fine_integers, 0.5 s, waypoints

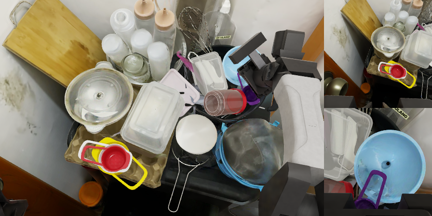R 606 -149 130, 56 25 -79, 73 -60 33, 21. L 116 231 329, 78 20 -60, 25 -97 0, 18. Camera 125 -6 729, 48 15 -86, 28 -96 -1
60578,-14925,13011,25792,13904,9982,2105,11578,23142,32874,-26858,-3475,-13523,1837

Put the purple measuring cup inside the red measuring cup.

60541,-15093,13248,25788,13982,10170,0,11598,23137,32855,-26860,-3472,-13521,1828
